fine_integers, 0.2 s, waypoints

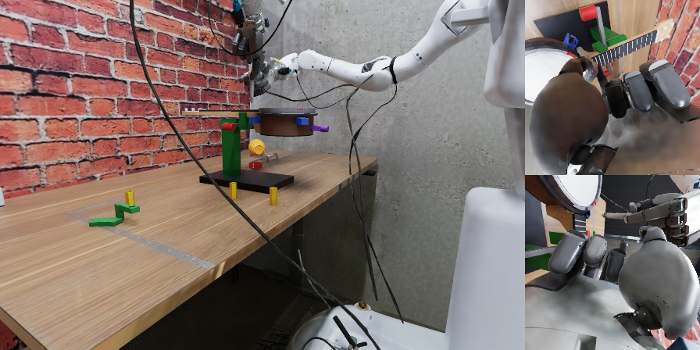R 572 2 352, -66 75 -10, -61 -44 66, 30, tips -66 -143 229, -61 -180 228, -30 -140 134, -6 -137 139, 10 -146 127. L 525 84 326, 21 18 -96, 62 -78 -1, 11, tips -54 160 215, -54 180 216, -28 153 120, -7 157 116, 12 161 110. Camera 28 820 242, 52 -83 -22, -85 -53 0
57226,236,35169,-16050,16129,20450,2987,-6563,-14293,22868,-6112,-18041,22784,-2961,-13971,13443,-600,-13695,13944,959,-14646,12709,52522,8430,32640,-28496,-9890,-3962,1123,-5429,15988,21453,-5407,17988,21561,-2801,15324,11976,-749,15709,11624,1190,16124,11003

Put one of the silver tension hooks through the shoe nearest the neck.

57240,258,35192,-16030,16153,20482,3184,-6552,-14321,22861,-6094,-17987,22769,-2965,-13983,13424,-600,-13695,13944,959,-14646,12709,52467,8526,31022,-28454,-9881,-3898,0,-5436,15969,21462,-5400,17976,21557,-2805,15331,11965,-746,15703,11634,1190,16124,11003
